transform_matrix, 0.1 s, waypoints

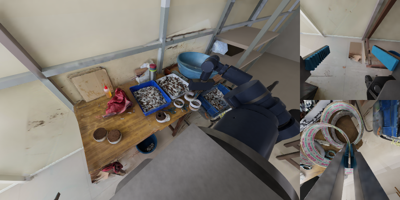R 339 -692 70, 0 0 -100, -61 -79 0, 4. L 414 424 -108, 72 -1 -69, 0 -100 1, 92. Base. Head -38 50. Camera 139 -50 656, 51 -41 -76, -62 -78 1
right matrix: 0.791 -0.611 -0.005 0.339 -0.611 -0.791 0.005 -0.692 -0.006 -0.001 -1.000 0.070; gripper: 0.004
left matrix: 0.693 0.000 0.721 0.414 0.008 -1.000 -0.008 0.424 0.720 0.012 -0.693 -0.108; gripper: 0.092
base: 0.000 0.000 0.000
head: -0.662 0.870

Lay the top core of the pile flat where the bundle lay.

right matrix: 0.788 -0.616 -0.006 0.340 -0.616 -0.788 0.008 -0.686 -0.010 -0.002 -1.000 0.093; gripper: 0.000
left matrix: 0.691 0.004 0.723 0.414 0.012 -1.000 -0.005 0.424 0.723 0.012 -0.691 -0.109
base: 0.000 0.000 -0.001
head: -0.659 0.868
